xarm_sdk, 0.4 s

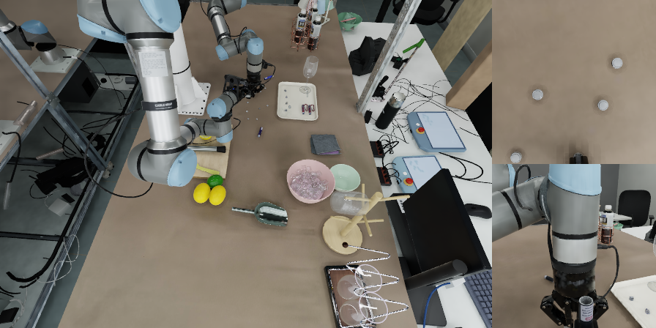R 348 -100 175, 34 88 -35, 93 -36 0, 12. L 387 42 15, 0 0 -100, 93 -36 0, 7. Camera 417 -1132 1011, -3 57 -82, 100 6 0
right.set_servo_cartesian([348.1, -99.7, 174.5, 179.9, -69.8, 69.2])
right.set_gripper_position(113)
left.set_servo_cartesian([386.6, 42.0, 14.6, -179.9, -0.1, 68.8])
left.set_gripper_position(71)

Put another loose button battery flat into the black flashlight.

right.set_servo_cartesian([347.9, -99.8, 174.4, 179.8, -69.8, 69.3])
right.set_gripper_position(3)
left.set_servo_cartesian([383.8, 34.3, 78.1, -179.9, -0.1, 68.8])
left.set_gripper_position(3)
